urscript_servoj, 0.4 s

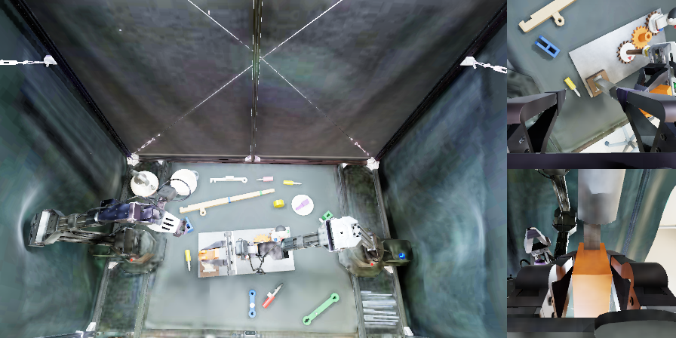R joints 3 30 11 -6 -55 1, -60 166 224, -15 96 23, -99 -14 -6, 28. L joints 6 -42 28 1 82 -66, 21 263 271, 6 -36 -93, -33 -89 33, 60. Camera -232 12 1256, 45 -1 -90, 1 -100 2
servoj([0.0558, 0.5177, 0.1909, -0.1043, -0.9619, 0.0206]) # right
rq_move(139) # right
servoj([0.1115, -0.7275, 0.4879, 0.0109, 1.4397, -1.1559]) # left
rq_move(3) # left

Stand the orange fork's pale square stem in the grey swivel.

servoj([0.0560, 0.5610, 0.1798, -0.0860, -1.0002, -0.0115]) # right
rq_move(255) # right
rq_move(0) # left
